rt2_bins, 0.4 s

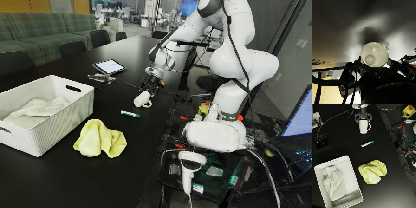R 446 -213 44, 18 69 -70, -95 31 6, 88. Camera 170 660 575, 18 -83 -53, -95 -29 14

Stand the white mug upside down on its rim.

0 131 134 143 72 143 130 0
